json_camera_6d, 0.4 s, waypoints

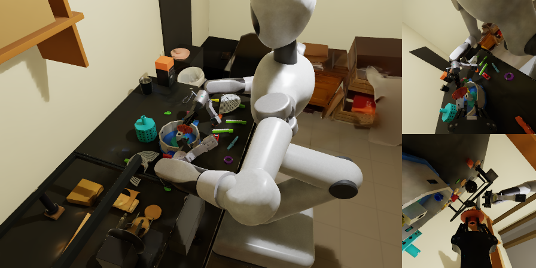R -68 -37 1190, -39 76 -51, 56 -24 -79, 24. L -51 38 1105, 16 -37 92, 59 78 21, 22. Camera 976, 0 -72 -69
{"right": {"position": [-0.068, -0.037, 1.190], "rotation": [0.728, 0.599, 0.332, 0.561, -0.244, -0.791], "gripper": 0.024}, "left": {"position": [-0.051, 0.038, 1.105], "rotation": [0.792, -0.506, -0.340, 0.589, 0.780, 0.211], "gripper": 0.022}}

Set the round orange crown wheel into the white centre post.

{"right": {"position": [-0.084, -0.052, 1.208], "rotation": [0.771, 0.379, 0.511, 0.525, 0.075, -0.848], "gripper": 0.000}, "left": {"position": [-0.054, 0.057, 1.126], "rotation": [0.924, -0.361, -0.125, 0.375, 0.919, 0.124], "gripper": 0.024}}
